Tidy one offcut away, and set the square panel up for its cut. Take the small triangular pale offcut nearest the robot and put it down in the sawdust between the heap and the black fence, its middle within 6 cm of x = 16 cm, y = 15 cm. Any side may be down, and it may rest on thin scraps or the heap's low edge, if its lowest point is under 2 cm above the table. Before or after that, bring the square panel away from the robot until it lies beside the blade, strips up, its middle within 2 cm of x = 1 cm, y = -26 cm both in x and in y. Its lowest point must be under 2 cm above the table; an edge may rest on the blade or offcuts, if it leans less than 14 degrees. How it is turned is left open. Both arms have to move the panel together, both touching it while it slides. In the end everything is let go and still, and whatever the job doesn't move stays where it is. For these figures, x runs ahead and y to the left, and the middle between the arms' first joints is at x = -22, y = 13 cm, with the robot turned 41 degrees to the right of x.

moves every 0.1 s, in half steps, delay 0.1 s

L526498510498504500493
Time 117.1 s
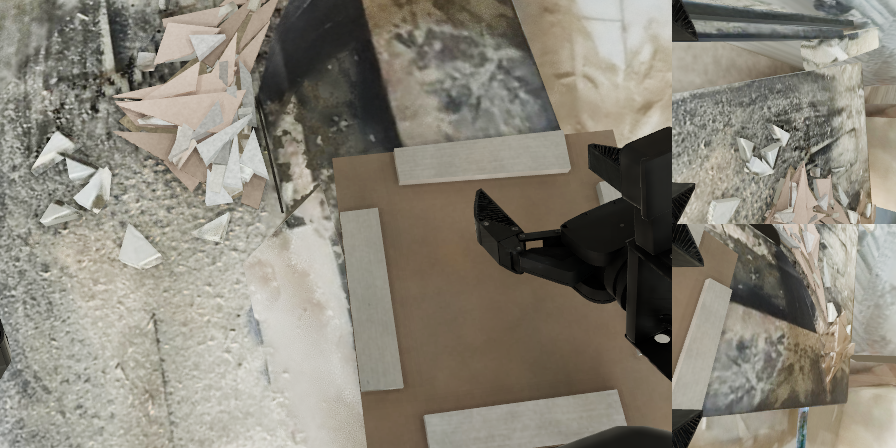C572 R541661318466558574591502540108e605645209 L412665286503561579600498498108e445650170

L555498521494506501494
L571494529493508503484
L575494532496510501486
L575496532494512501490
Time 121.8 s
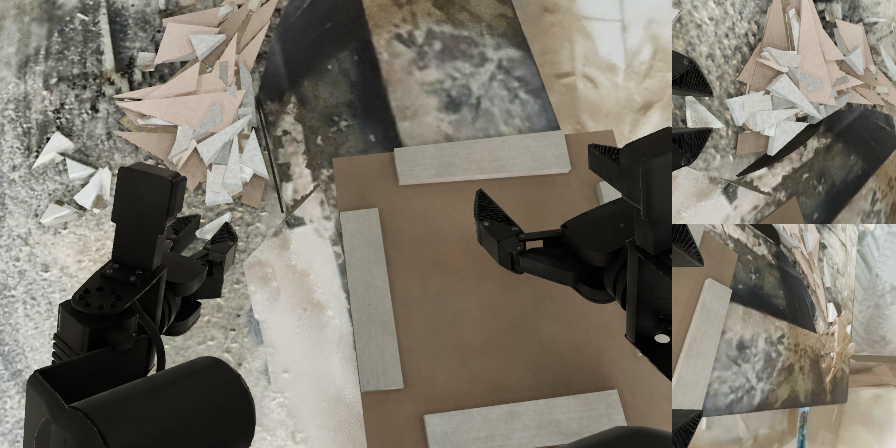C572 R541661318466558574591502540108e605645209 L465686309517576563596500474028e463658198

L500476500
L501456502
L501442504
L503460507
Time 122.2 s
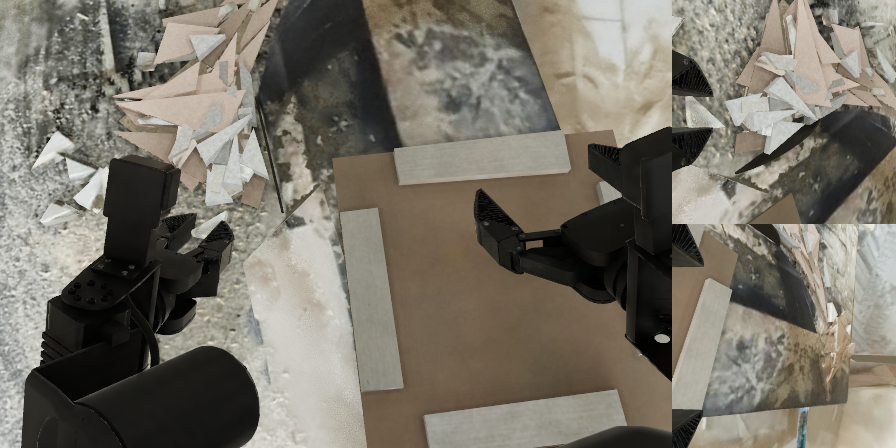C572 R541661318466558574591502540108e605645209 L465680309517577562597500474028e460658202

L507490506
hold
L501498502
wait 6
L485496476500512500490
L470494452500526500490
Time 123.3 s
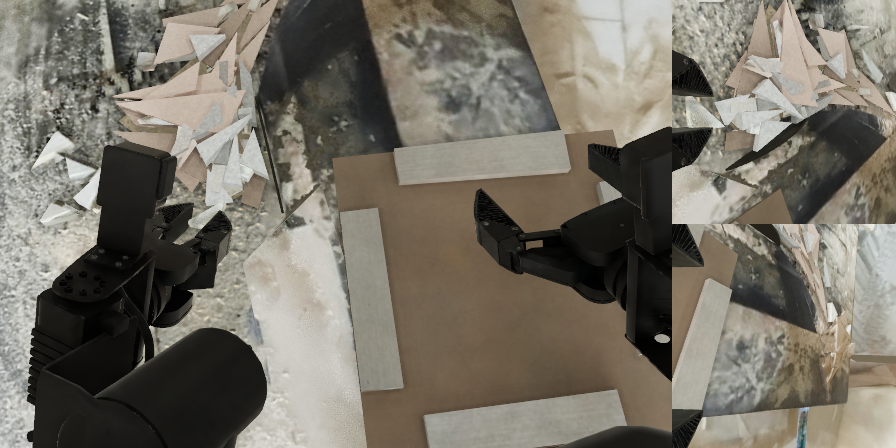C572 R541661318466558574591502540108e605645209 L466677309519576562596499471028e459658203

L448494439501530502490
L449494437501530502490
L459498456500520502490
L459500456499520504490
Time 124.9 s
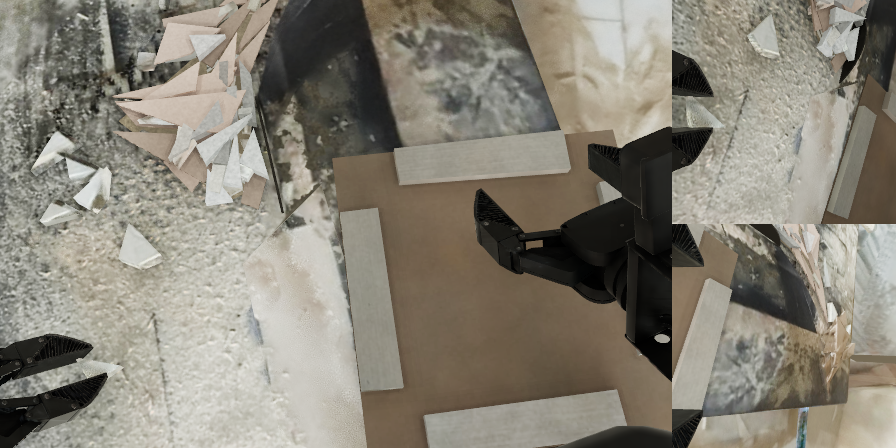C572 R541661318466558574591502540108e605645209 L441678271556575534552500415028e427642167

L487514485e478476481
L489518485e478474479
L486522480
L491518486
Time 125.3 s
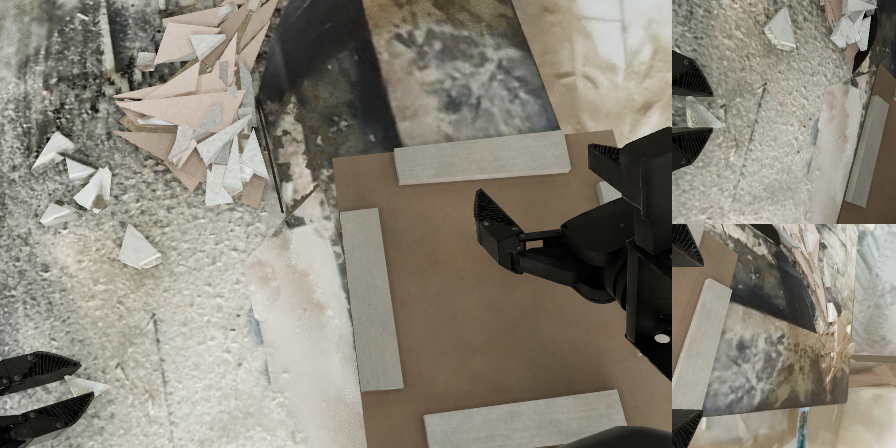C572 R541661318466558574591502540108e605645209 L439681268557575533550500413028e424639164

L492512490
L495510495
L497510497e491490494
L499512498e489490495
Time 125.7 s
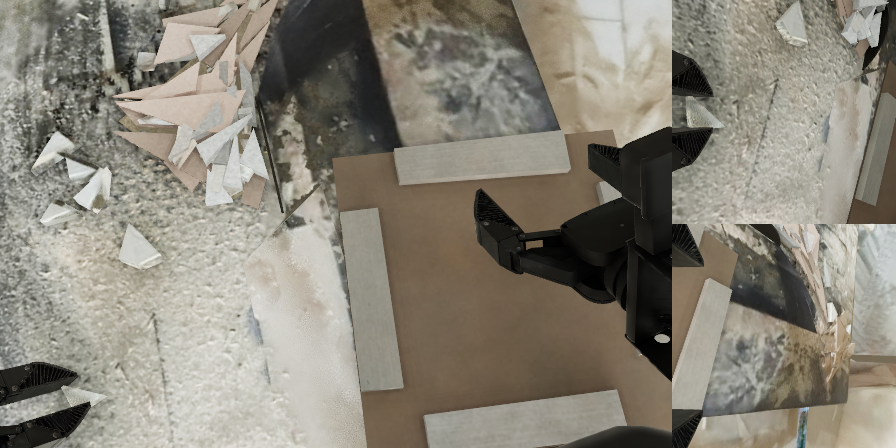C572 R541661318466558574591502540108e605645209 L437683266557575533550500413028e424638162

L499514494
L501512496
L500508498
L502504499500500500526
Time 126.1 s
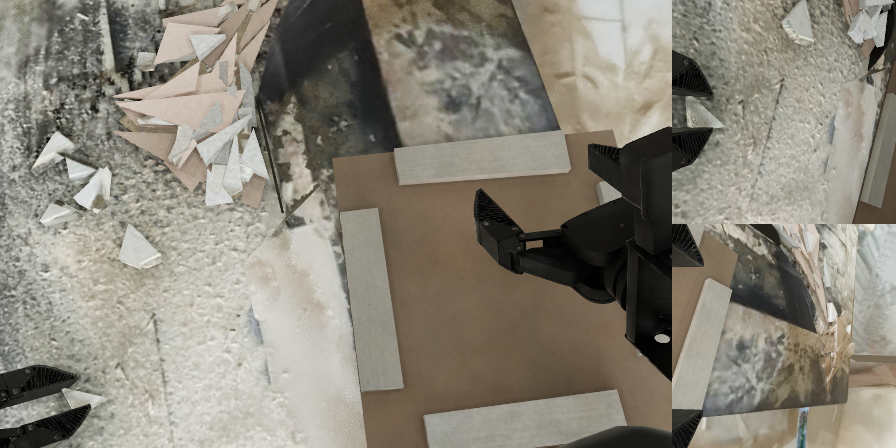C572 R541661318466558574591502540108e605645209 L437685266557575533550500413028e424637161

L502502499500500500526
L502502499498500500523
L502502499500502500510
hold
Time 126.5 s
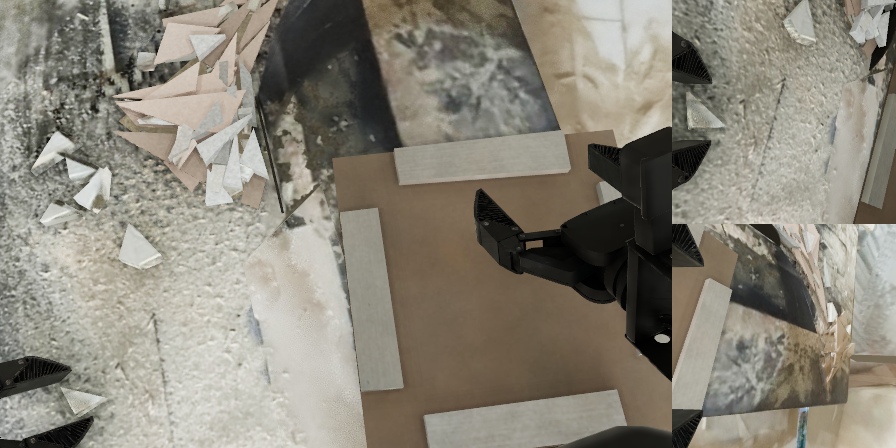C572 R541661318466558574591502540108e605645209 L437686266557575533550500414051e424637161

hold
hold
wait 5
L506478499
L512458501
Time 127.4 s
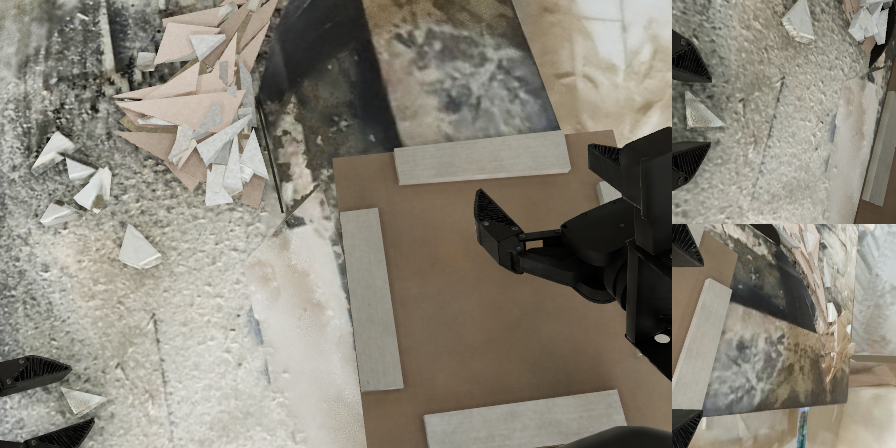C572 R541661318466558574591502540108e605645209 L437685265557575533550500413053e423636161

L531450499500504500500
Re527486508 L548452497500508500500
Re533482510 L550458497502508500500
R502506499 L556468497502508500500
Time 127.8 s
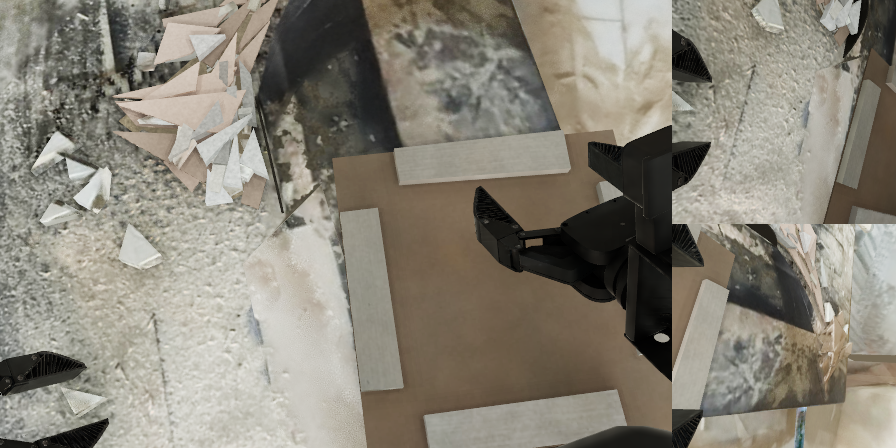C572 R541660318466557575592502540108e607644210 L444677265558575531547500412053e422636161

L567476495500510498500e485490503
L573478494500512498500e480490506
L545486494500508500500
Re523486507 L546488496502508500508
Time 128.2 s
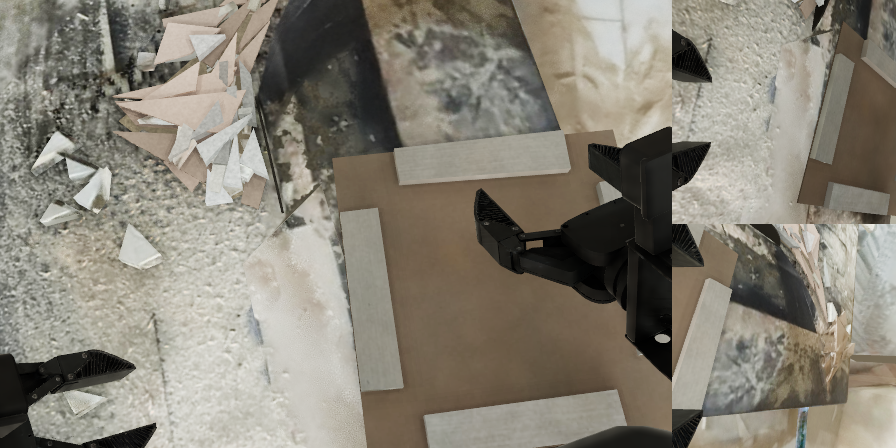C572 R541661318466557574591502540108e609643210 L456672264561575527541499409053e420635162

Re525486508 L560490497502508500508
L575486495502510499507
L548490497500508498500
R511502498498502500500 L548494497500508498505
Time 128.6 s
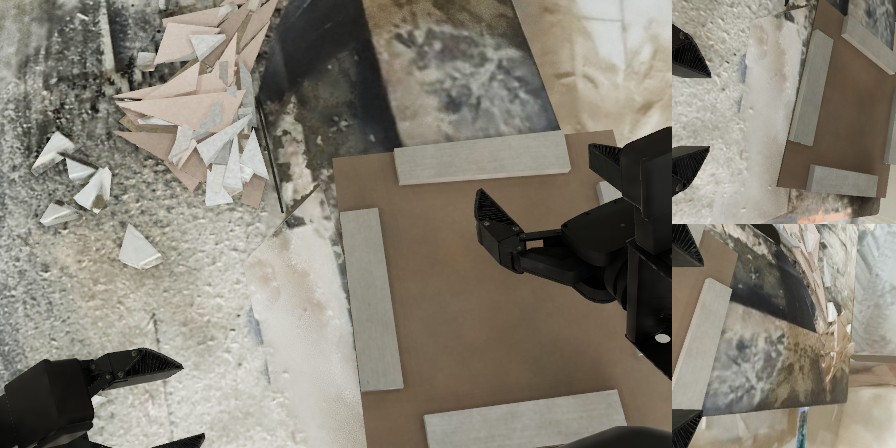C572 R541661318466557574591502540108e611642211 L468670263562574524536500407060e419636164

R521506499496506499500 L560494497500508498505
R531506501495508497500 L575492495502510499500
R520504501497504497500e518488504 L548494497502508499500
R528502504499508498488e522484503 L550496495500508498505
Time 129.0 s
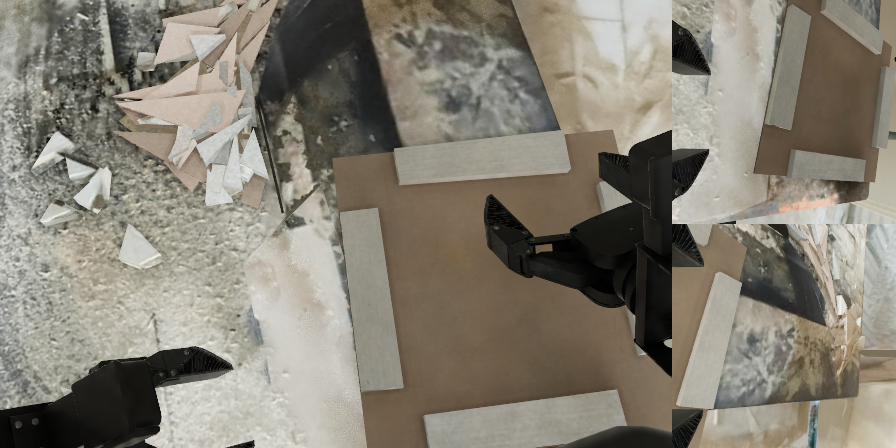C572 R545662317468560573592502538108e611642210 L479670262564574521532500405064e418637169

R539510499495510497488 L560498497500508498500
R546514498491510496490 L577496495502512499500
R533508501495508497495 L548496497502508499500
R532504505497508497492 L548498495500508498500
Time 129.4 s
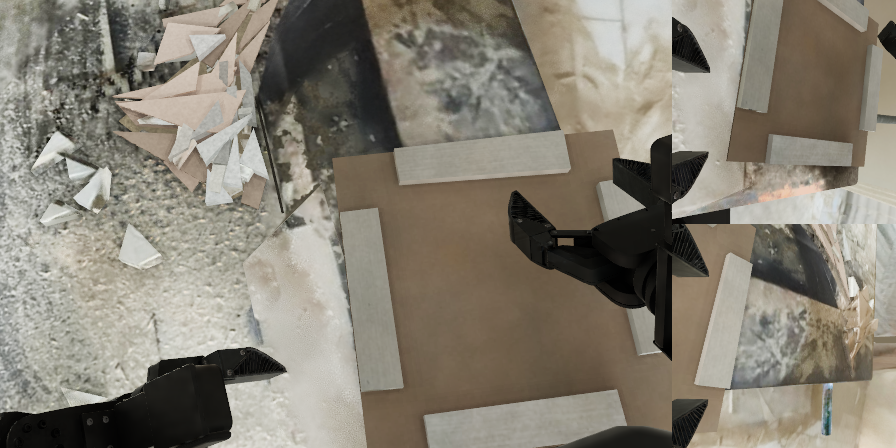C572 R551665316474564572594502533097e613640210 L490670261566573518526500403068e417640176

R537510500495510497493e517486498 L560502497500508498500
R547514501493512496494e519484498 L577500495503512497500e526532547
R531510499495508497500 L550500497502508499500e524524528
R533510501495508497492 L550502495499508498500
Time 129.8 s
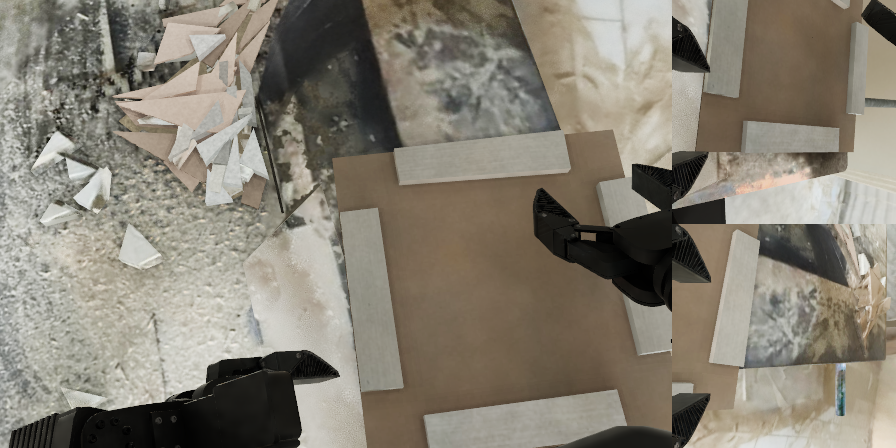C572 R558667316479568570596501527090e614639209 L502670260568572514520500402069e420644182

R537514498492510498493 L562506498500508498500
R545518500493512496494 L573506496500510498500
R529510500497508497500e517486498 L544504496500506498500
R527512500496506499492e518484500 L537504498
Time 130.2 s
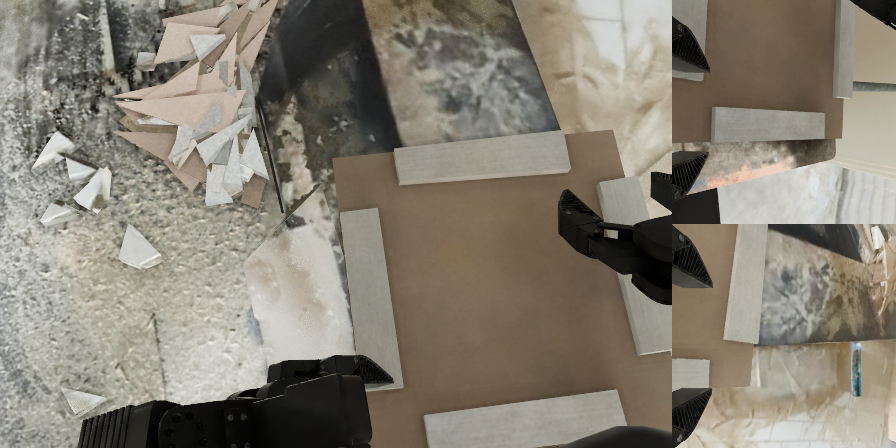C572 R564670315485571568598501521083e615639209 L513672259569572510515500401069e424648189

R529516499494506499493 L539508499500502500500
R531516499492508498495 L544506498
R527510500495508497500 L535504500500504498500e528514511
R518502504 L522500501e522510501
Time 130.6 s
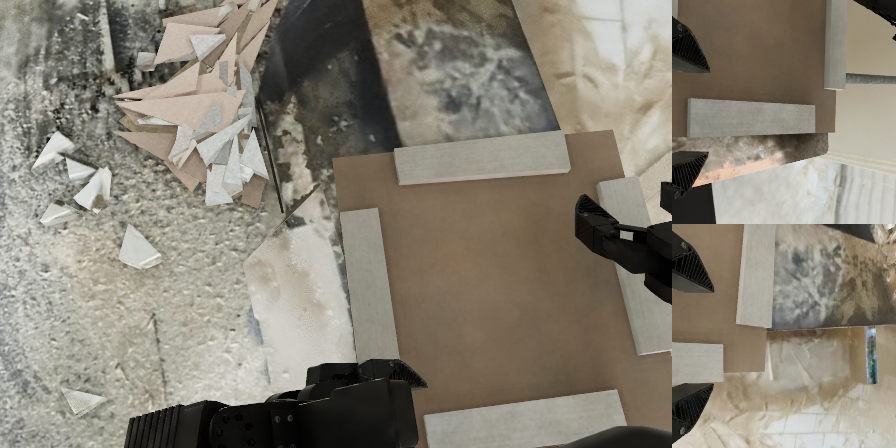C572 R569673314488575566599501517077e616637208 L520674259569572509514500401069e428651193

R512502503498504500495 L517502498
R514504503498504500495 L516504500
R514504503 L516504500
R512502503e512490501 L514502501
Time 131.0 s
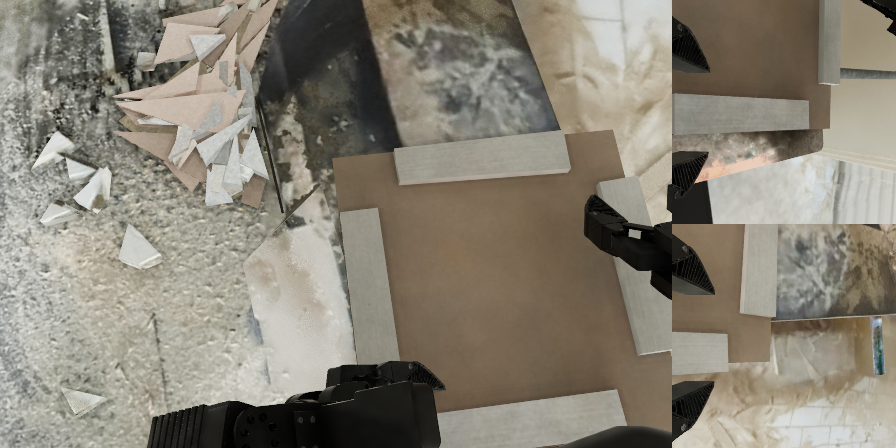C572 R571674314490576565599500515073e616637209 L524674258570571508512499401069e431652193

R510502500498504500500e512490503 L512500503
R512502503 L512500503
R509502504 L512502503
R507500504498502500500 L512502503
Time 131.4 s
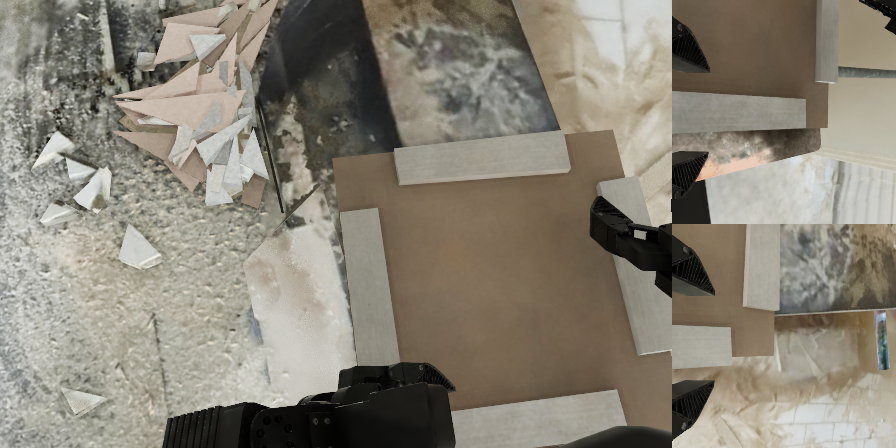C572 R573675314491576564599500514072e617636208 L526675258570571508512499401069e433653194

R508500502 L505500503
R505496505 L501498502
R503496505 L501498502
R503496505 L501498502
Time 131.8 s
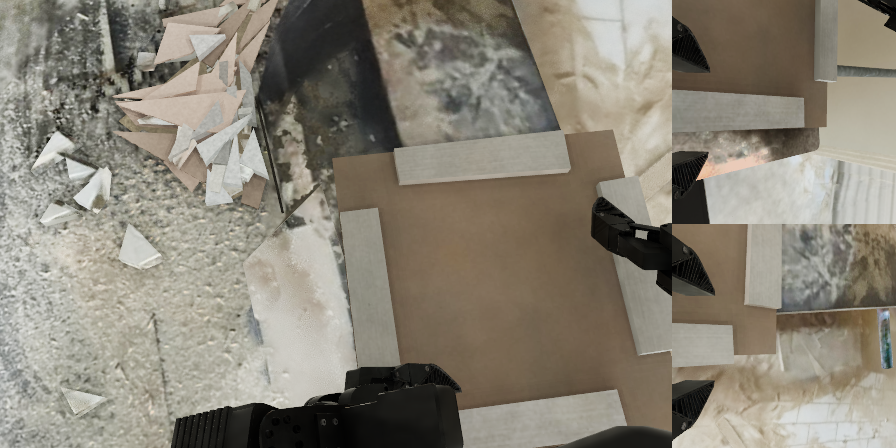C572 R573676314491577563599500513072e618636209 L527676258570571508512499401069e434653194

R503498503 L499496504
R501498502 L499498504
L500498502
hold
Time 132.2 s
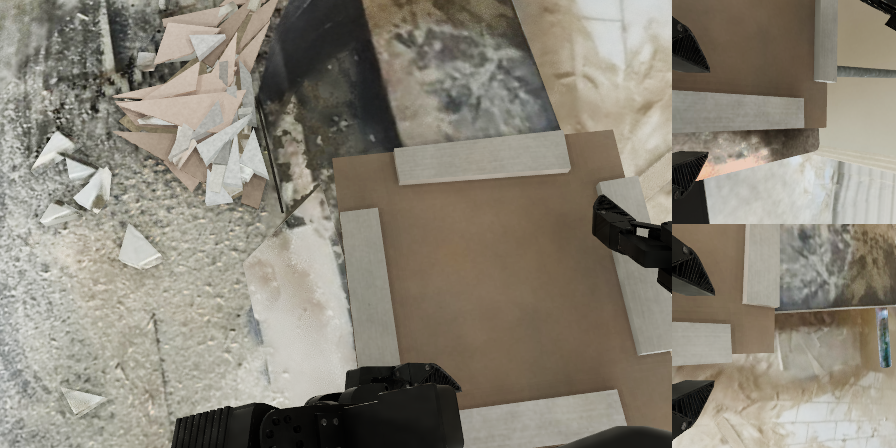C572 R573676314492577563599500513072e618636209 L527675258570571508513499401069e434653194

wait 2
R501516506500500500495 L506514501
R500528510502502500495 L510526502
R495528505 L509530498
R492526500498500501495 L507524497500500500495
R496524501 L505522497500500500495
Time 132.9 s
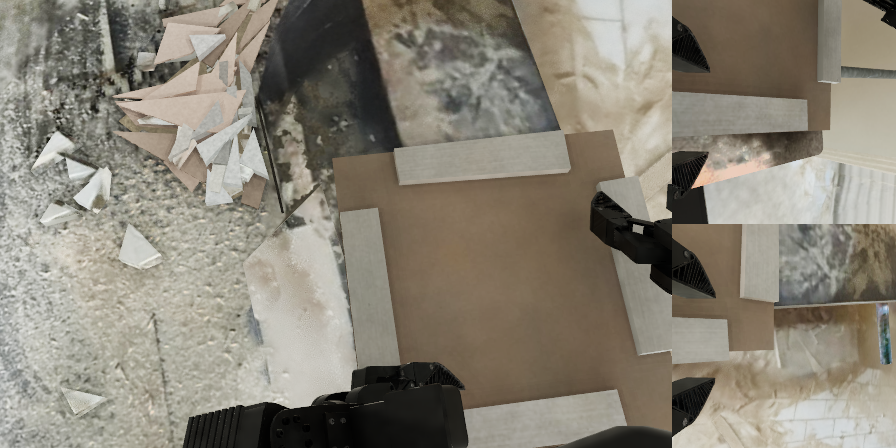C572 R574680316493576564599500512068e617637208 L529679259570571509513500401068e435653192

R495518503 L505520497
R496514501 L502516499
R496512501 L502512499
R496512499 L502512500
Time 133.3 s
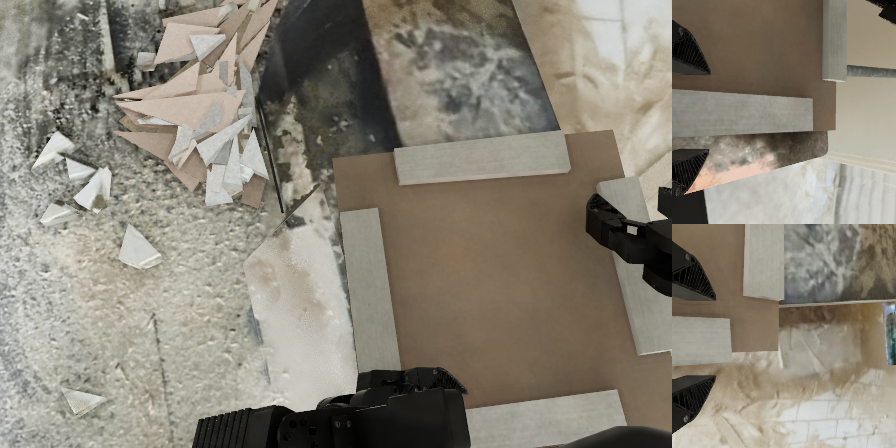C572 R574683317493576564599500512065e616637208 L529682259570571509513500401065e435653190

R496512499 L500512498
R499514498 L500512498
R499512498 L500512498
R497508497500500500494 L499508498500500502494
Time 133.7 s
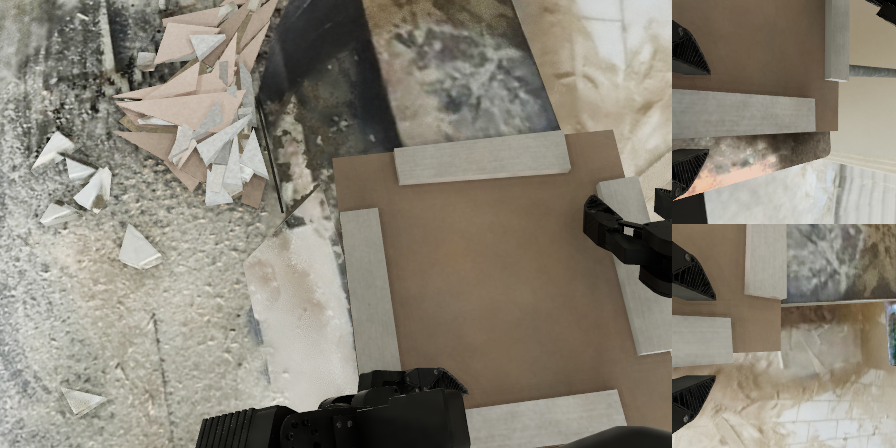C572 R574685317493576564599500512065e616637208 L530684259570571509513500401065e435653190

R497504497500500500494 L499504498500500502494
R495502497500498500487 L501504496498500500487
R497500497500498500487 L500502498498502500487
R496500499500500500487 L500502498500500500487
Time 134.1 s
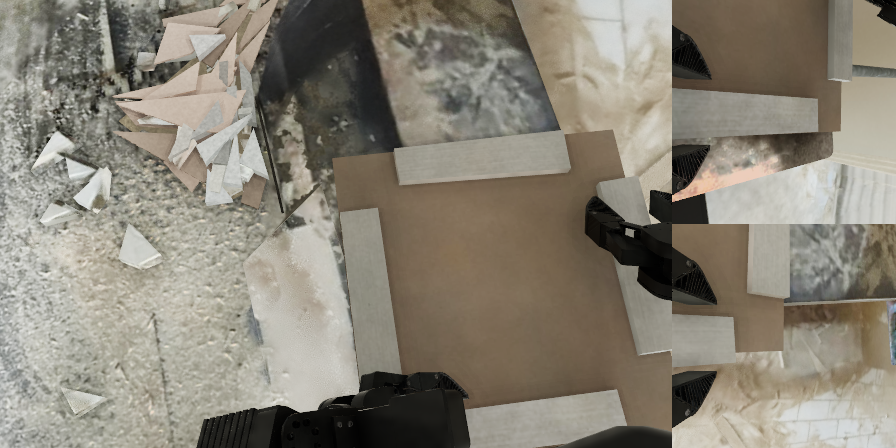C572 R574686317493576564599499512055e616637207 L530685259570571509513500401055e435653190

R498500500500500500487 L500500500500500500487
R496500499500500502487 L500500498500500500487
R500500500500500500487 L500500498500500500487
R500500500500500500487 L500500500500500500487
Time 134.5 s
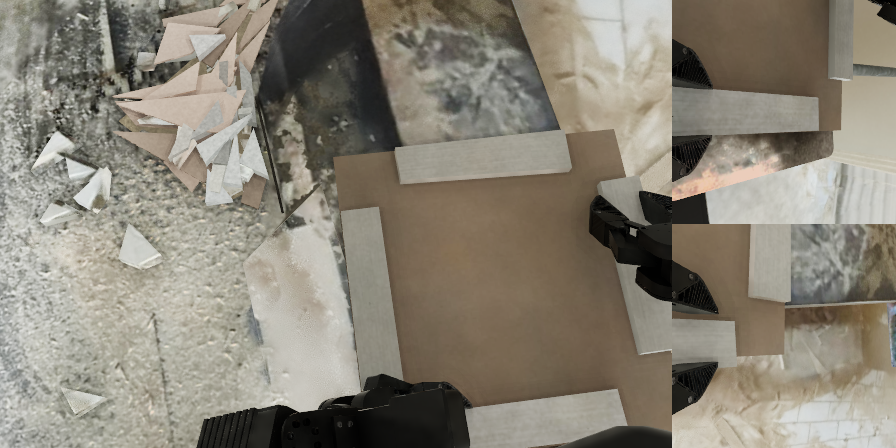C572 R573686317493576564599500512042e616637207 L530685259570571509513500401041e435653190

R500500500500500500494 L500500500500500500494
R502500500500500500494 L500500500500500500494
R500500500500500500494 L500500500500500500494
R500500500500500500504 L500500500500500500504
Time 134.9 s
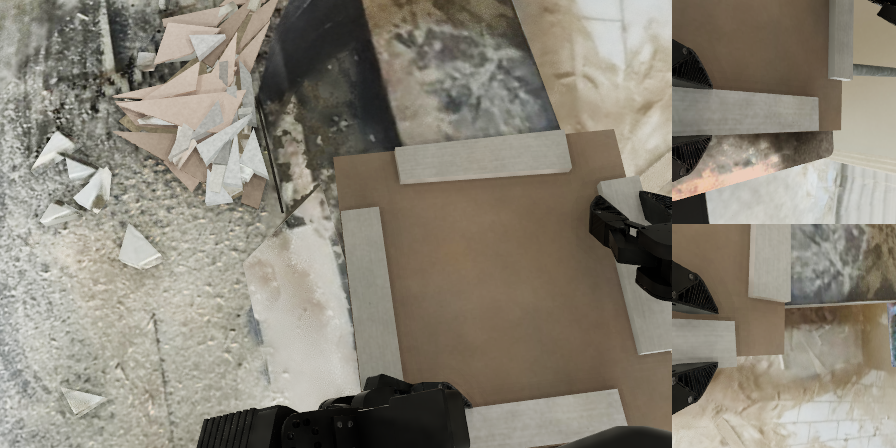C572 R573686317493576564599500512042e616637208 L530685259570571509513500401041e435653190

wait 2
R495492511 L496500509
R489486522500498500500 L492500519
R478484542502496500500 L486500534500496500500
R471486555502494500500 L481500545500494500500
R465490562502494500500 L478500552500494500500
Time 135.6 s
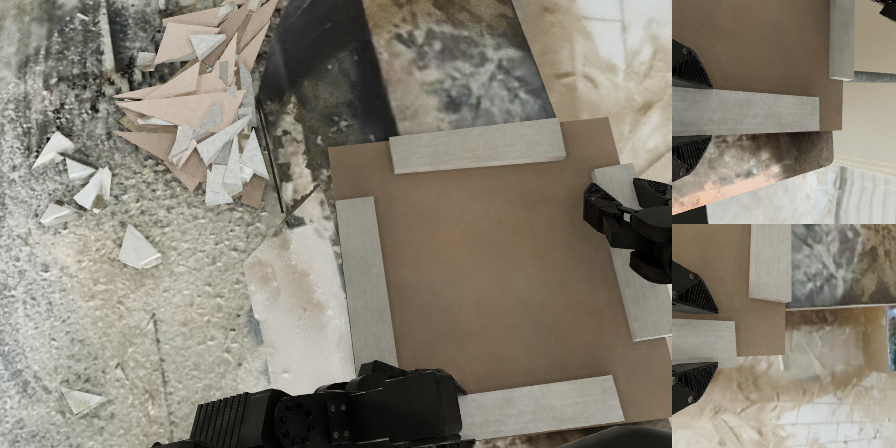C572 R571685321492577563599499513042e615639215 L528685263570571510514500401041e435654192

R462490565501494502500 L475500554500494502500
R462492565501494502500 L475500556500494502500
R462490567504494501500 L477500554500492500500
R462490565504494501500 L477502554500492500500
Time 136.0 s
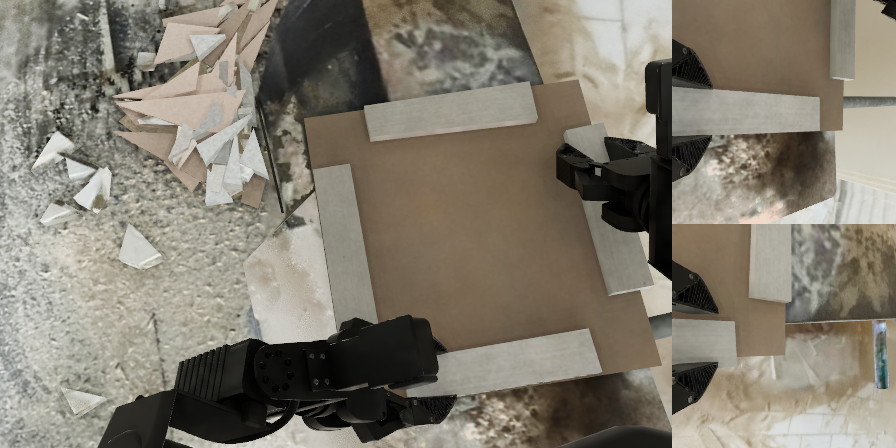C572 R565685333490577562599499517042e613643229 L524685273569571512518500402041e436654197

R465492564502494500500 L477500554500494500500
R476492542 L484500535
R479490536 L485500531500496500500
R479494536502496500500 L487500530
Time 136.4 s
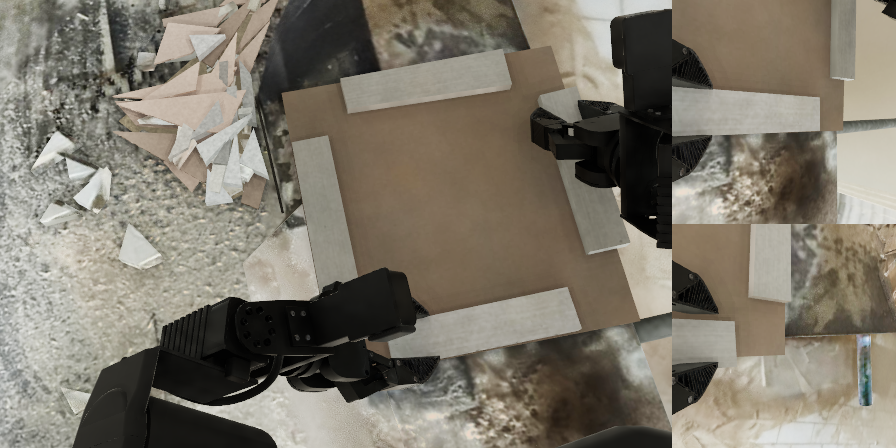C572 R559684343488577562598499520042e609644240 L520685281569571515521500402041e436654201

R478494540e499490541 L486500534500496500500
R485494527e503488530 L491500522
R489494522502498500500 L492500519
R489496520 L492500517
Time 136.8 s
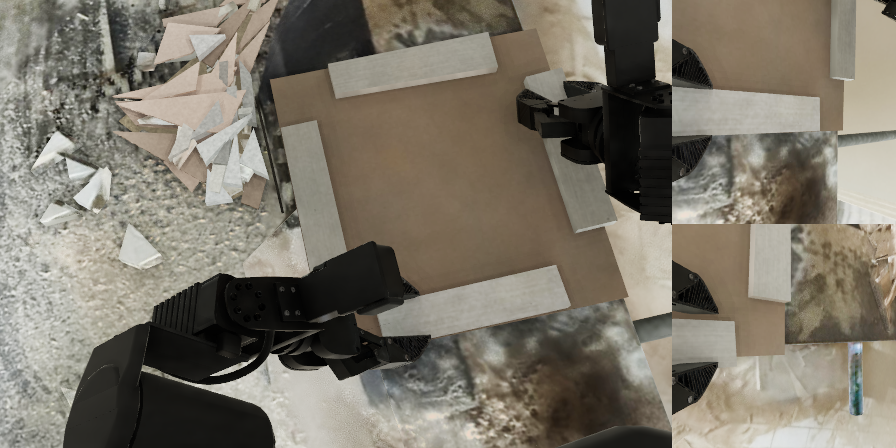C572 R556684348487577563598499522042e609643246 L518685286568571516523500403041e437654204

R489496520 L492502517500498500500
R490496516 L495500513
R492496515500498502500 L495500511
R495496511 L496500507
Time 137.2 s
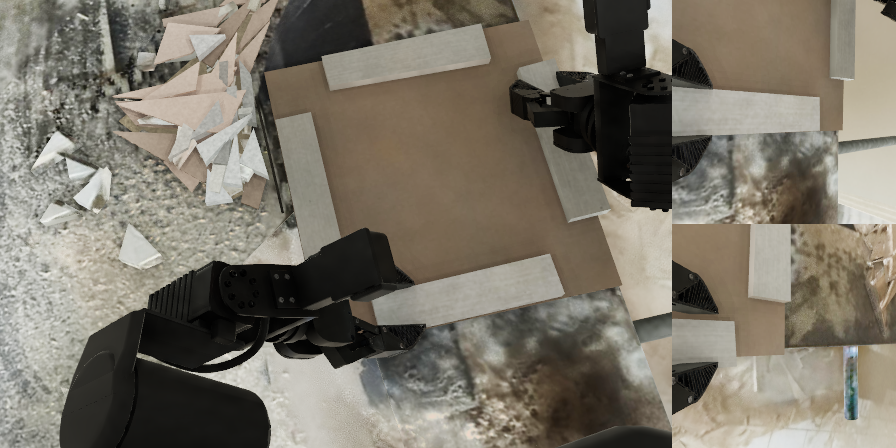C572 R554684351486577562597499523042e608642249 L517685288568571516523500403041e437654205

R496500507 L499500504
R499504504 L500502502
R499506504
R501506502 Le491496504
